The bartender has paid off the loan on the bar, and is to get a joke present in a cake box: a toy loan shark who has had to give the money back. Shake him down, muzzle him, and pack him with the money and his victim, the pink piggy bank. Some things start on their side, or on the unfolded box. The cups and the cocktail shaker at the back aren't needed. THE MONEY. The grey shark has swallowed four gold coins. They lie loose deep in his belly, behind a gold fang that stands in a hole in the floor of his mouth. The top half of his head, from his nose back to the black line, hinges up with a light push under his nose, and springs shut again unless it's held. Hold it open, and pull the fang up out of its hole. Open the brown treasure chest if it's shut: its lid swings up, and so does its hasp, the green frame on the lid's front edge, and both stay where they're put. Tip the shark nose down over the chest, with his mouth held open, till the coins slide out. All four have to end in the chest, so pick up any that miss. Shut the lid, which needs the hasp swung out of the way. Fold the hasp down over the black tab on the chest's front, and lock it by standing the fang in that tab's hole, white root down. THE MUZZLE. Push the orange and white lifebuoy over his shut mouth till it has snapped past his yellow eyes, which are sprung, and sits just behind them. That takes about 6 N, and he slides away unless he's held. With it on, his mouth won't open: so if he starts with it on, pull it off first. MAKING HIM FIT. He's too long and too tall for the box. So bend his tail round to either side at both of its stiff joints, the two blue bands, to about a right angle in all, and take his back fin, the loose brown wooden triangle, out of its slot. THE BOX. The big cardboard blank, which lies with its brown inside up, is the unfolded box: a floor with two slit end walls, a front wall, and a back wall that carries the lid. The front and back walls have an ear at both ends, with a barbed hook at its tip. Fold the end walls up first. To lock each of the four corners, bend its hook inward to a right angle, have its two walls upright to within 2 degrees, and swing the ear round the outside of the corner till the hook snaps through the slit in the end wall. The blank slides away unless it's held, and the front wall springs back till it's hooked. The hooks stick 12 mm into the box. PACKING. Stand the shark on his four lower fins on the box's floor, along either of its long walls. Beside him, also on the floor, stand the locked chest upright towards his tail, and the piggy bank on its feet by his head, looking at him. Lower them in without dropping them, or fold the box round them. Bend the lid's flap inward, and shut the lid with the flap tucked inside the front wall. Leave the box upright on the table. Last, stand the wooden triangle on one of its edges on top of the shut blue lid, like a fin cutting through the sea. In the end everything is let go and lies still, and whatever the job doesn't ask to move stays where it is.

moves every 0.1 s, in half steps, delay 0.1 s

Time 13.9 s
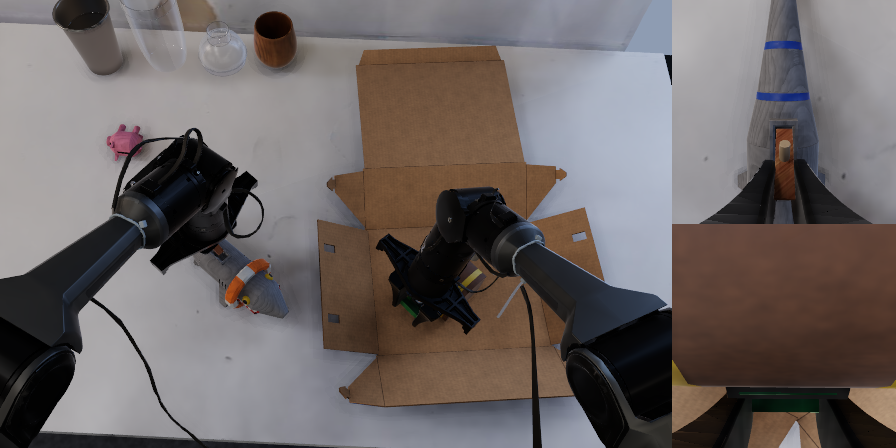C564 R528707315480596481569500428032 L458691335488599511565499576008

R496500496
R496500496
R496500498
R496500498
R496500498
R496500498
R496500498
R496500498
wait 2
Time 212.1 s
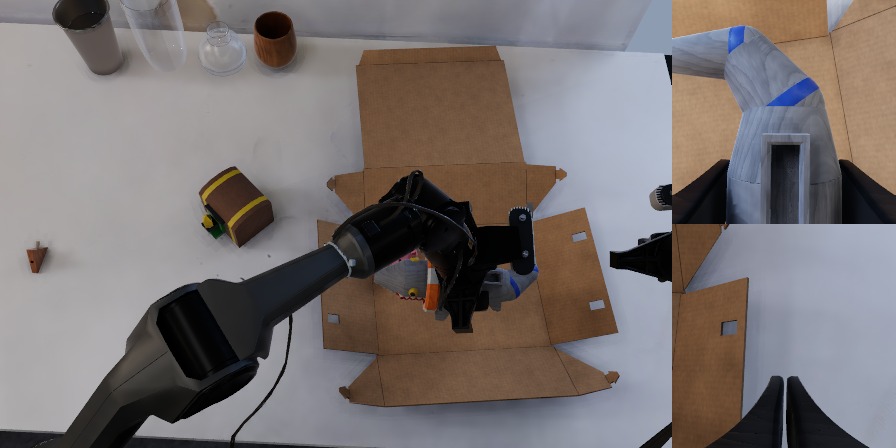C564 R606686332498586552600497507001 L550691318543590500492504400053

R493506488492500504500 L534544493496474504490
R491506488494500506500 L528534497498480502490
R491508488494498506500 L518530503502488502490
R489508488494498504500 L512524509504492500490
R491506488494498506500 L509520514506494500490
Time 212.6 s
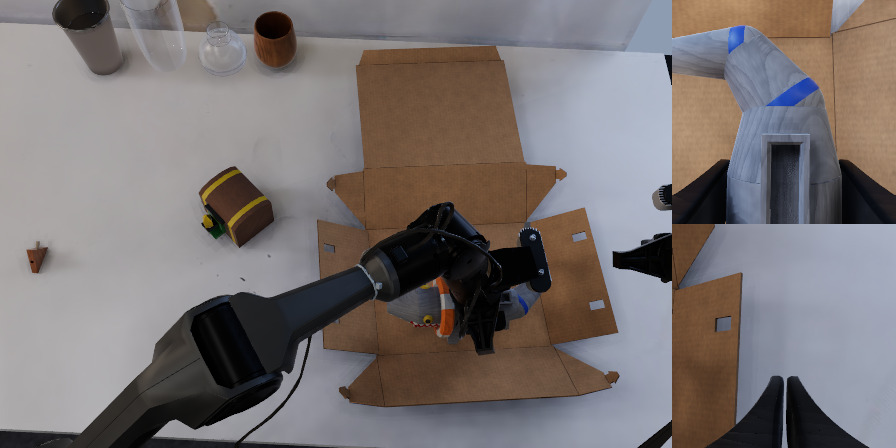C564 R606687332499586551600497507001 L554700315538592501504499400053

R492506490496500506500 L507514514506496500490
R492506490496498504500 L507514512
R491506488496500504500 L507514512
R491506488496500504500 L507512512
R492506490496500504500 L505514512504498500490
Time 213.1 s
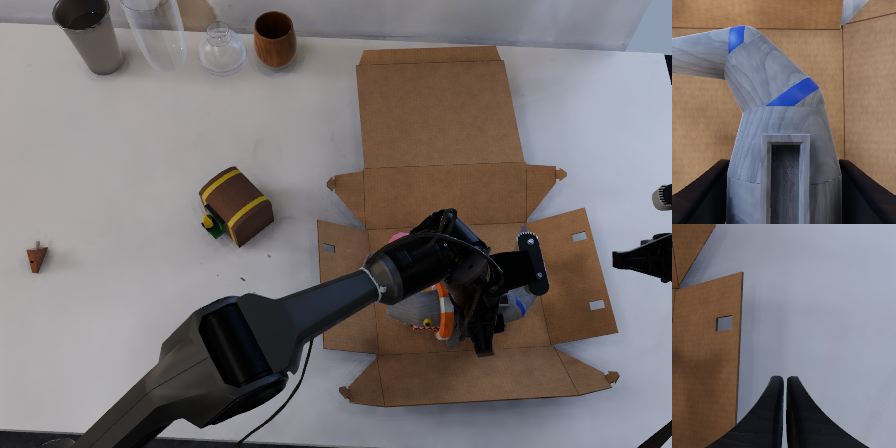C564 R606687332499586550600498507001 L554704315537593502505500400053

R492506490496498504500 L504516510
R491506488496498504500 L502514508
R491506488496498504500 L502506508
R491506488496500504500 L502500508
R491506488496500504500 L502500508
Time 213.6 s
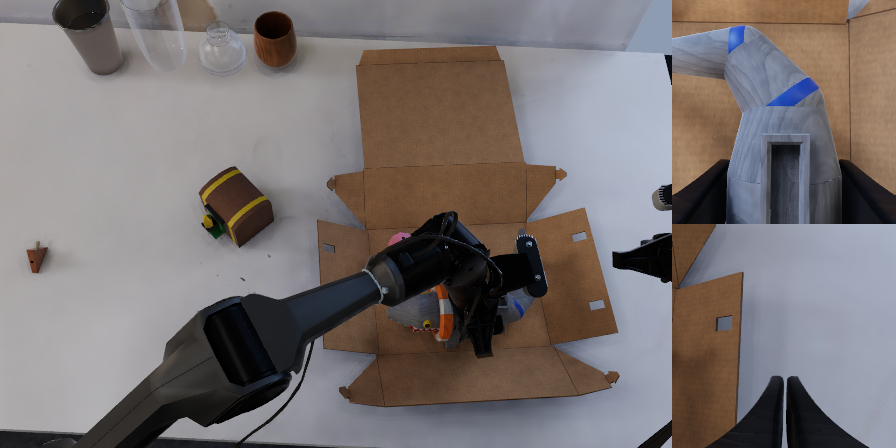C564 R606687332499586550600498507001 L554706315536593501505499400053

R492506490496500504500 L502500510
R492506490496500504500 L502500510
R491506488496500504500 L502500508
R491506488496498504500 L504500508
R492506490496498504500 L502500508
R491506488496500504500 L502500508
R491506488496500504500 L502500508
R492506490496500506500 L502500508
R492506490496500504500 L502500508
R491506488496500504500 L502500508
R491506488496500504500 L500500506
R492506490496498504500
R492506490496498504500
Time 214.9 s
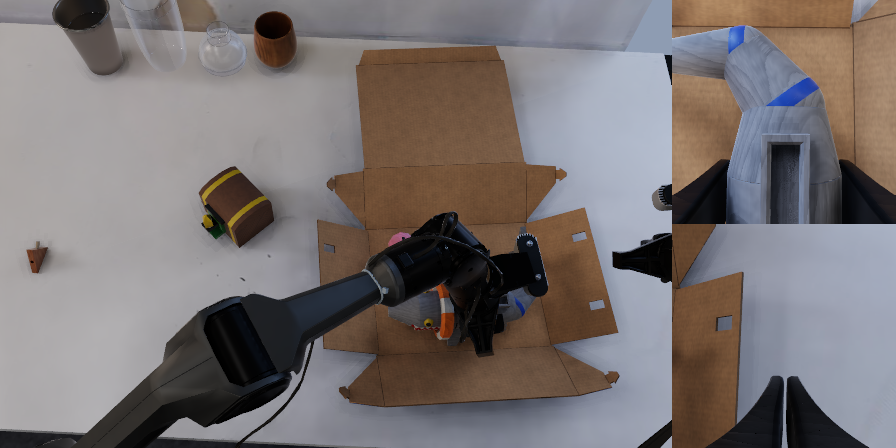C564 R606687332499586550600498507001 L555706316537593502505500400053

R491506488496500504500
R491506488496500504500
R492506490496500506500
R492506490496500504500
R491506488496500504500
R492506490496500504500
R492506490496498504500
R492506490496498504500
R491506488496500504500
R491506488496500504500 L500504500
R492506490496500504500 L500508500
R492506490496500504500 L500506500
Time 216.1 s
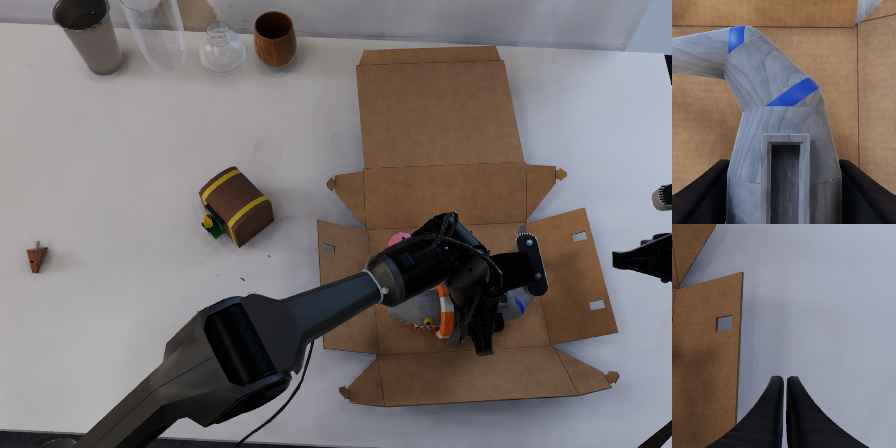C564 R606687332499586550600498507001 L555706317537593503506501400053

R491506488496500504500 L498508498
R491506488496498504500 L498506498500502502522
R492506490496498504500 L498506496500502502522
R492506490496500504500 L496508496498500502515
R491506488496500504500 L494514494
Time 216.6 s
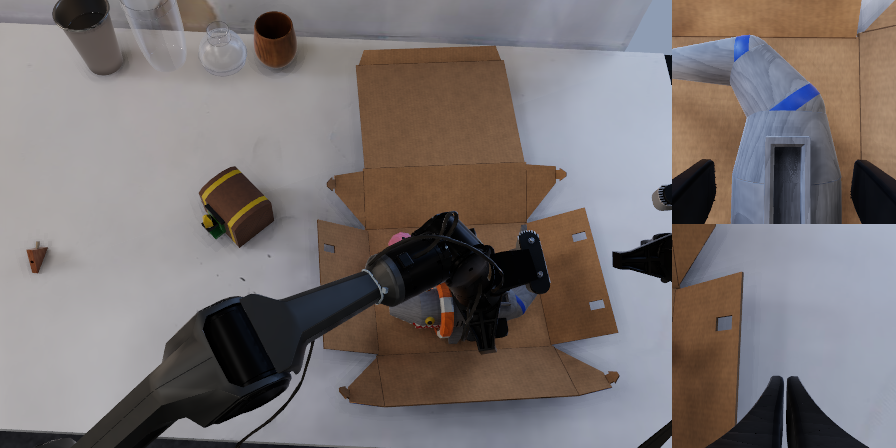C564 R606687332499586550600498507001 L556704317540592505506503400074

R491506488496500504500 L492518494496502506500
R492506490496498504500 L490520494496502506500
R492506490496500504500 L490522492496502506500
R491506488496500504500 L488524493496502508500
R492506490496500504500 L488524493496502506500
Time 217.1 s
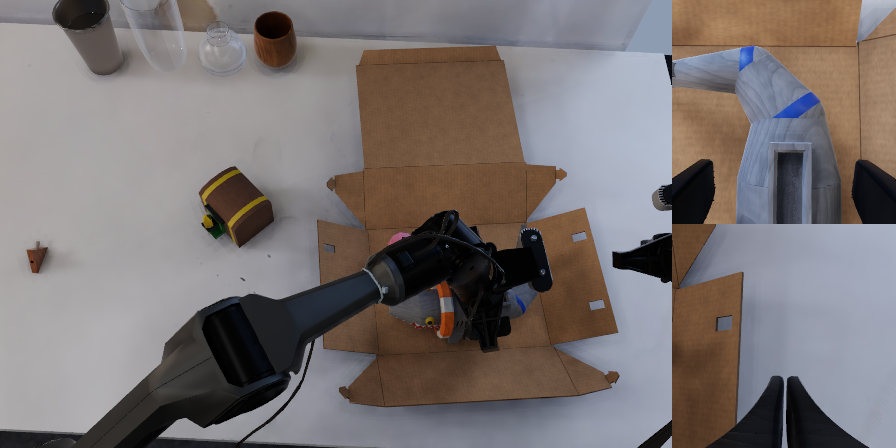C564 R606687332499586550600498507001 L557703318540591505506503400074

R492506490496498504500 L478496491496502506500
R492506490496498504500 L466468492496502506500
R491506488496500504500 L452436490498500504500
R491506488496500504500 L437420489498500504500
R491506488496500504500 L448454490496502506500
R492506490496500504500 L462494494494502508500
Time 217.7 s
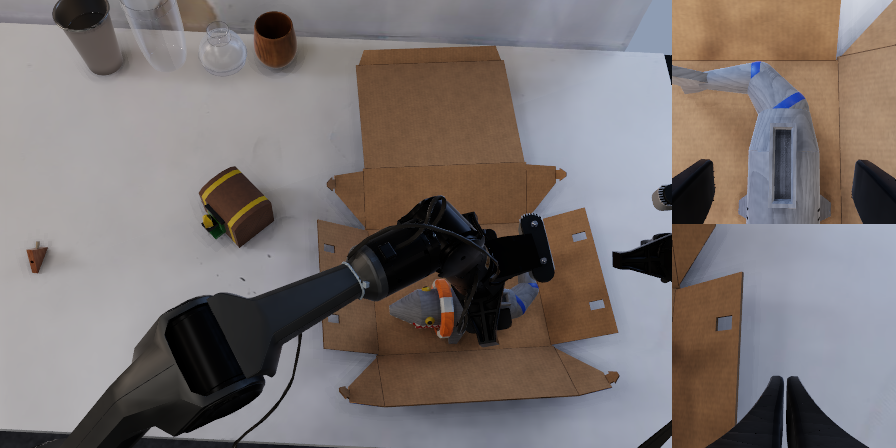C564 R606687332499586550600498507001 L553688316544589508507505400074

R492506490496500504500 L474528493493502512500
R491506488496498504500 L476540491491502512500
R491506488496498504500 L452538502492496510526
R492506490496500504500 L425536513494490508526
R492506490496500504500 L413528524496486506514
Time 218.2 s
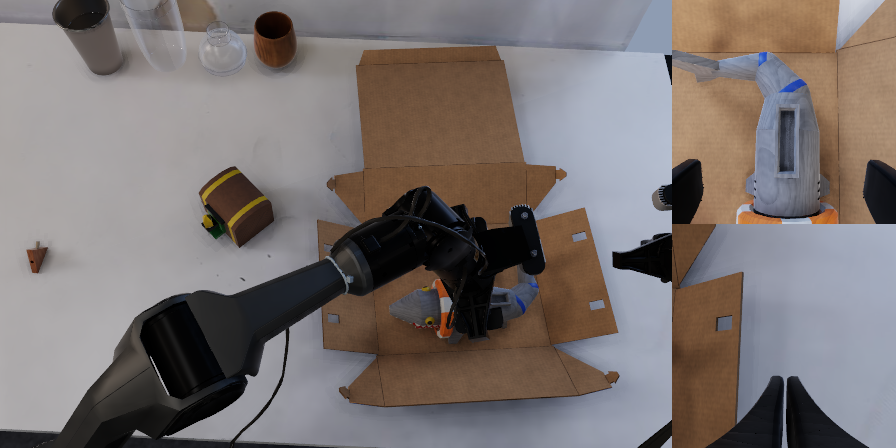C564 R606687332499586550600498507001 L548686317544590508508505400092

R491506488496500504500 L409520534498482502500
R492506490496498504500 L409520532498482500500
R492506490496498504500 L411522528498484500500
R491506488496500504500 L411526526498484500500
R491506488496500504500 L409526526496484500500
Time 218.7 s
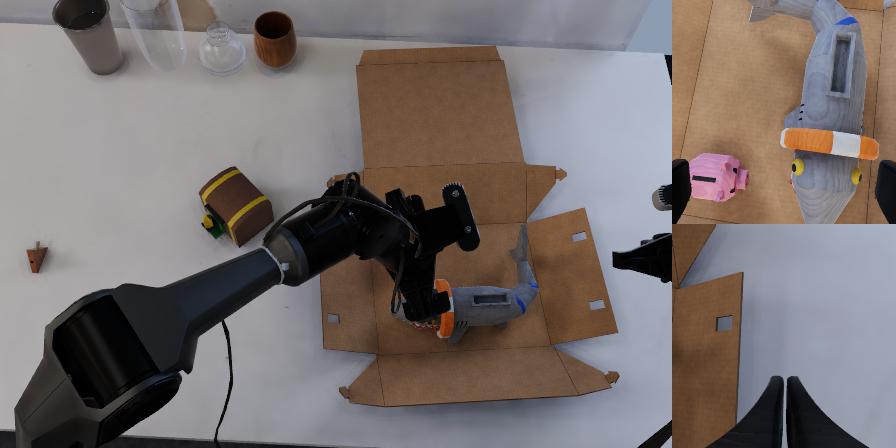C564 R606687332499586550600498507001 L531685324545588515521507402099

R492506490496500504500 L411526526496484500500
R492506490496500504500 L411528524496484500500
R491506488496500504500 L409528524496484498500
R491506488496498504500 L411528522496484498500
R492506490496498504500 L409526524496484498500
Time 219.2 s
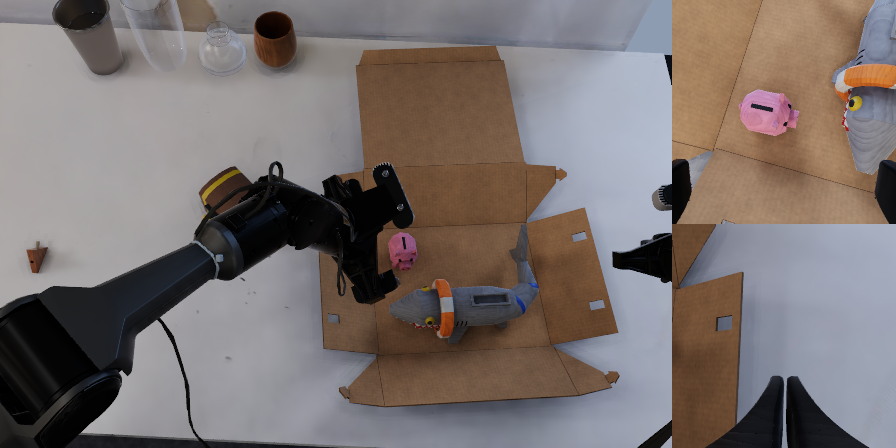C564 R606687332499586550600498507001 L514685331546586523533507406099

R492506490496500504500 L409526524496484498500
R491506488496500504500 L411526522496484498500
R491506488496500504500 L411526520496484498500
R492506490496498504500 L411528520496484498500
R492506490496500504500 L413528518494486496500
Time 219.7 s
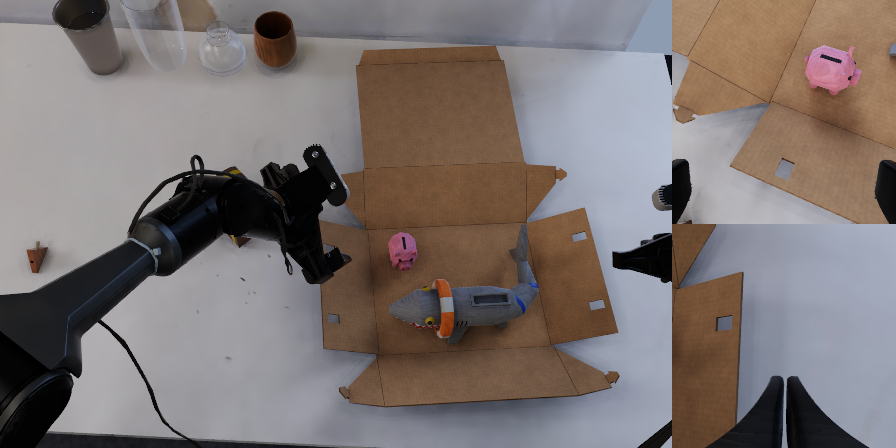C564 R606687332499586550600498507001 L497684338547583531545507411099

R491506488496500504500 L413528518494486496500
R491506488496500506500 L413530518494486496500
R491506488496498504500 L415530516494486496500
R491506488496500504500 L417534516494486494500
R492506490496500504500 L417540514494486492500
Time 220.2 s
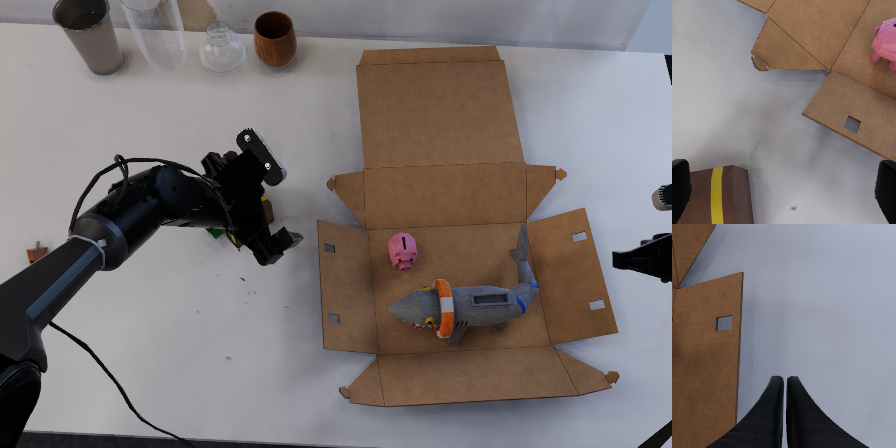C564 R606687332499586550600498507001 L480685345546580538556507417099

R492506490496500506500 L424540511494486492500
R492506490496500504500 L446536504494492494500
R491506488496498504500 L456536500494494496500
R491506488496500504500 L464540498492496496500
R492506490496500504500 L466542496490496496500
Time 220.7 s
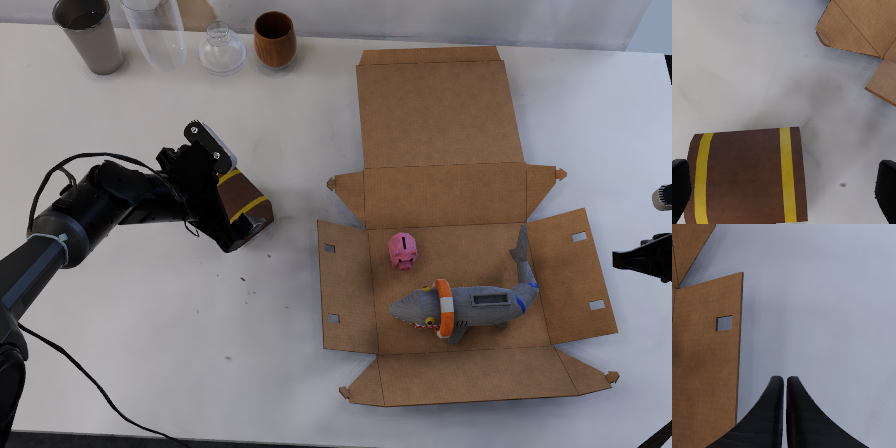C564 R606687332499586550600498507001 L467687350547577544563506423099

R492506490496500506500 L468544493488496495500
R491506488496500504500 L475544489488496495500
R491506488496498504500 L481544485488498495500
R492506490496500506500 L485542485488500497500
R491506488496500504500 L485540487488500497500
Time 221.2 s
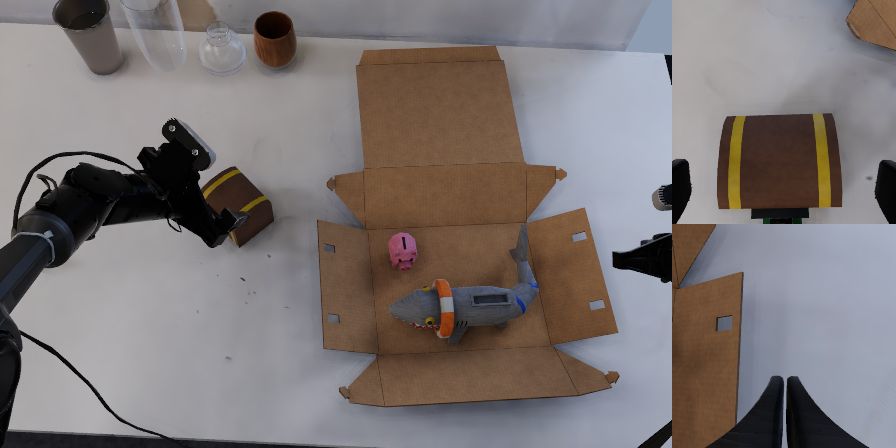C564 R606687332499586550600498507001 L461688353546575547567506426099

R491506488496500504500 L485540487488500497500
R491506488496500506500 L487540485488500497500
R492506490496500504500 L493538482488500497500
R492506490496500504500 L499536478486502497500
R491506488496500504500 L501536478486502497500
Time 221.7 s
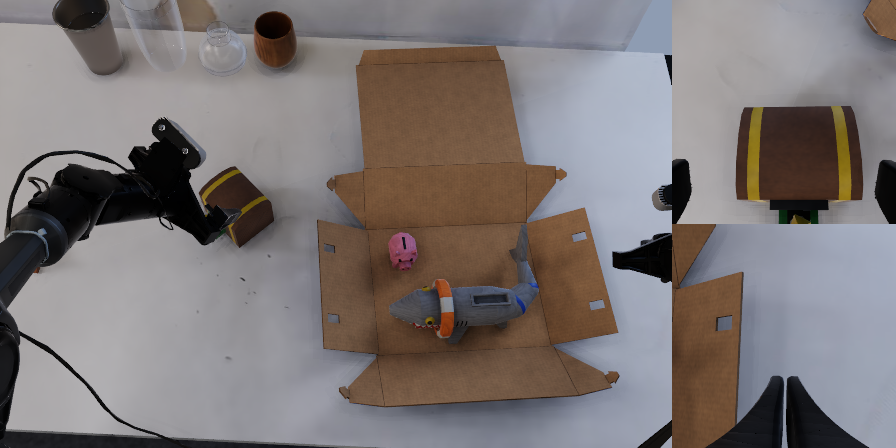C564 R606687332499586550600498507001 L458689354545575549568506427099

R491506488496498504500 L501536478486502497500
R492506490496498504500 L501536478486504497500
R492506490496500504500 L503536478486504497500
R491506488496500504500 L503534478486504497500
R491506488496500506500 L505534478488504497500
R492506490496500504500 L505532478488504497500
R492506490496500504500 L505532478488504497500
R491506488496500504500 L505534478486502497500
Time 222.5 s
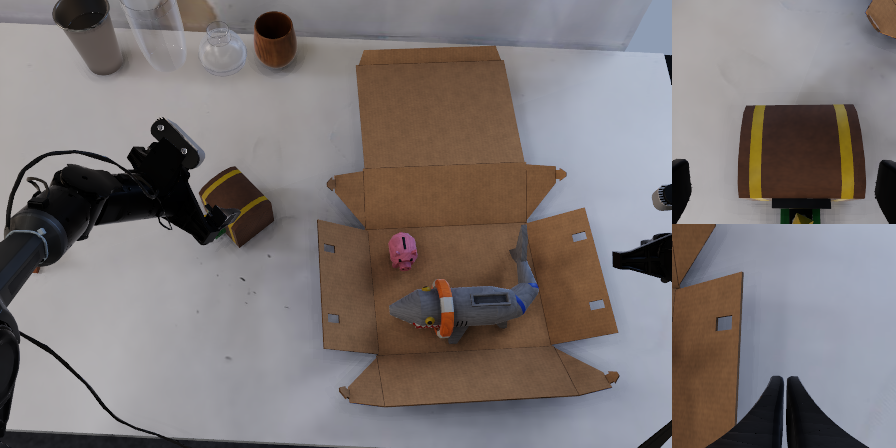C564 R606687332499586550600498507001 L458689354545575549568506427099

R491506488496498504500 L505534478486502497500
R492506490496498504500 L503534478486504497500
R492506490496500504500 L503532478488504497500
R491506488496500504500 L503532478488504497500
R491506488496500504500 L505534478486504497500
R492506490496500504500 L505532478486502497500
R492506490496500504500 L505532478486502495500
R491506488496498504500 L505532478486504497500
R492506490496498504500 L505534478488504497500
R492506490496500504500 L505532478488504497500
R491506488496500504500 L505532478486504497500
R491506488496500504500 L505534476486504497500
R492506490496498504500 L505534476486504497500
R492506490496500504500 L505532478486504497500
R491506488496500504500 L505534476486504497500
R491506488496500504500 L505536476486504497500
R492506490496498504500 L505538476486504497500
R492506490496498504500 L505538476486504497500
R491506488496500504500 L505536476486504497500
R491506488496500504500 L505536476486504497500
R492506490496500506500 L505536476486504497500
R492506490496500504500 L505534476486504497500
R491506488496500504500 L505534476486504497500
R491506488496500506500 L505534476486504497500
R492506490496498504500 L505534476486504497500
R491506488496500504500 L505534476486504497500
R492506490496500504500 L503528480488504497500
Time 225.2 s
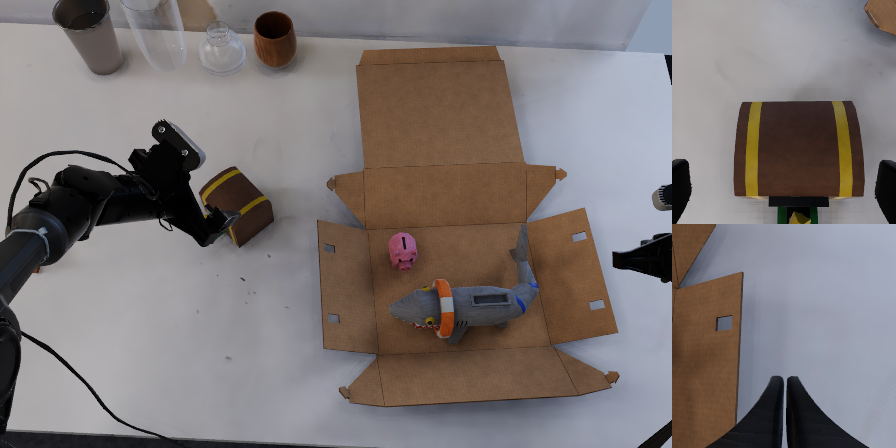C564 R606687332499586550600498507001 L458691353546576547568505427099

R492506490496500504500 L503524482490502498500
R491506488496500504500 L503522484490502498500
R491506488496498504500 L503522484492502498500
R492506490496498504500 L501522484492502498500
R492506490496500504500 L501522484492502498500
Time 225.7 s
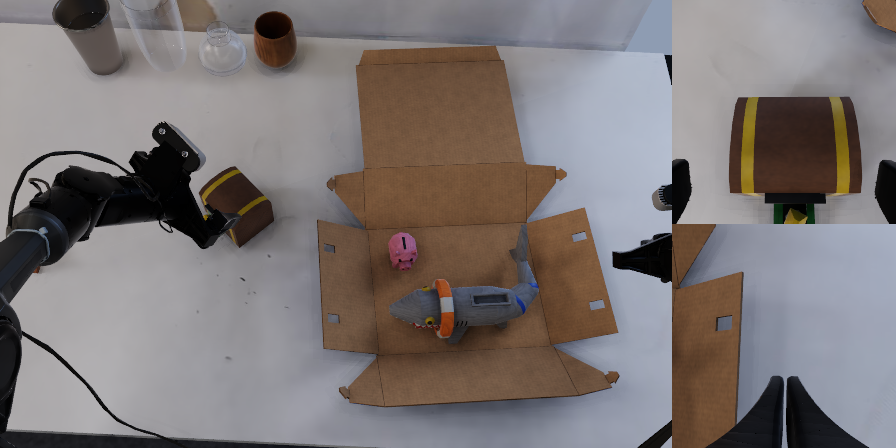C564 R606687332499586550600498507001 L458691353546576546568504427099

R491506488496500504500 L501520486492502498500
R491506488496500504500 L503520486492502498500
R492506490496498504500 L503520486492502498500
R492506490496500504500 L503520486492502498500
R491506488496500504500 L501520486492502498500
R492506490496500506500 L501520486492502498500
R492506490496498504500 L501520486492502498500
R491506488496500504500 L503520486492502498500
R491506488496500504500 L503520486492502498500
R492506490496500504500 L503518488494502498500
R492506490496500504500 L503516488494502498500
R492506490496500504500 L503514488494502498500
R491506488496498504500 L504514490494502498500
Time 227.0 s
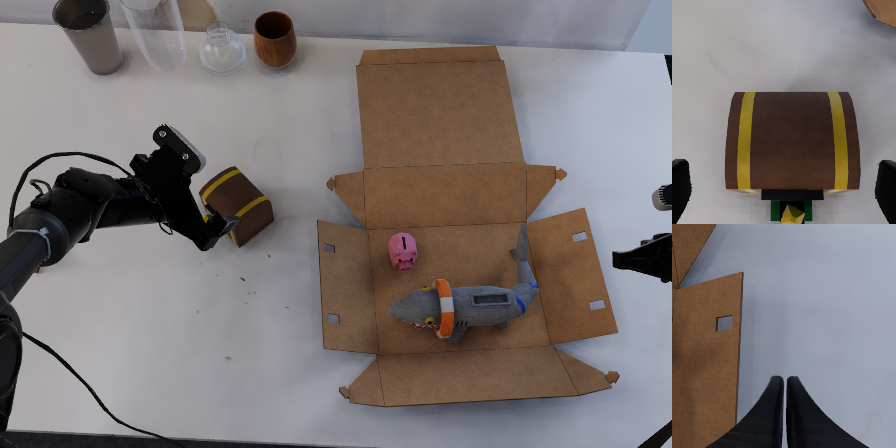C564 R606687332499586550600498507001 L458692353546576546568503427099

R492506490496498504500 L504514490494502498500
R492506490496500504500 L504514490494502498500
R491506488496500504500 L504512490494502498500
R491506488496500506500 L504512490494502498500
R492506490496498504500 L504512490494502498500
R492506490496500504500 L504512490494502498500
R491506488496500504500 L504512490494502498500
R492506490496500504500 L502510492
R492506490496500504500 L500508494
R492506490496500504500 L500506496
R491506488496498504500 L500504496
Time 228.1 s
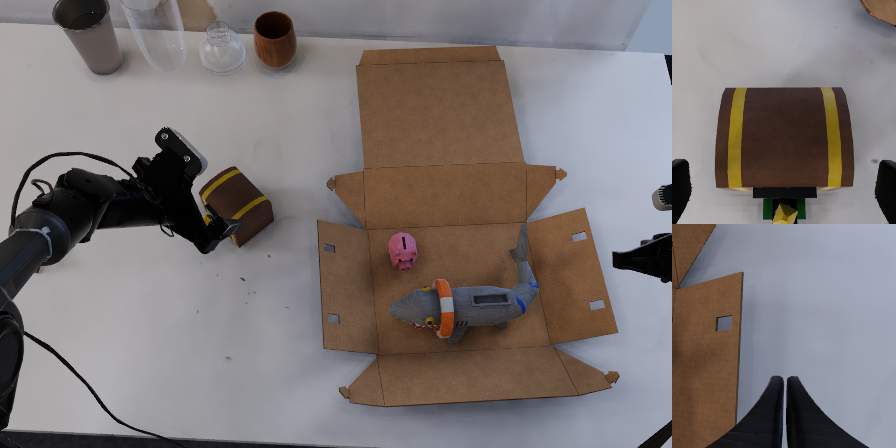C564 R606687332499586550600498507001 L458694351547577543567501426099

R492506490496498504500 L500504496
R491506488496500504500 L500504496
R491506488496500504500
R492506490496500504500
R492506490496500504500
R491506488496500504500
R492506490496498504500
R492506490496498504500
R492506490496500504500
R491506488496500504500
R492506490496500504500
R492506490496500504500
R491506488496498504500
R492506490496498504500
R492506490496500504500
R491506488496500504500
R491506488496500504500
R492506490496498504500
R492506490496500504500 L511514512
R491506488496500504500 L521530521502498498500
R492506490496500506500 L527542531
R492506490496498504500 L530540537
R491506488496498504500 L519524529
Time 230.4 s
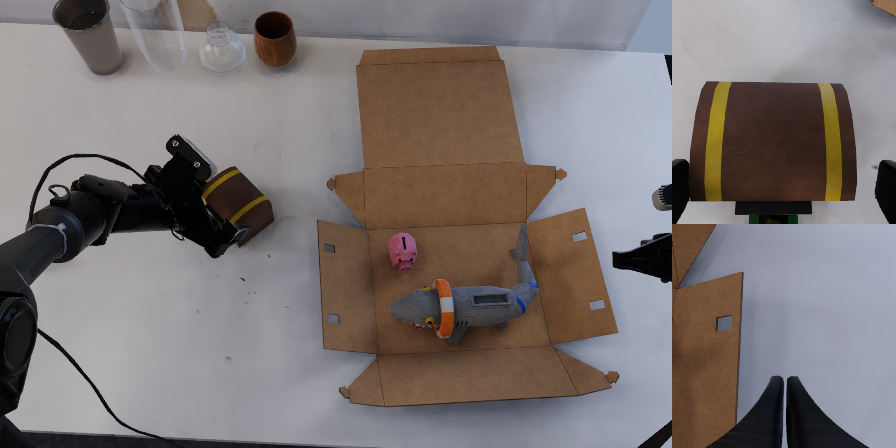C564 R606687332499586550600498507001 L461700353548577542568498426099

R491506488496500504500 L517518529
R492506490496500504500 L517516529
R492506490496500506500 L515514527
R491506488496500504500 L509506520
R491506488496500504500 L505498516
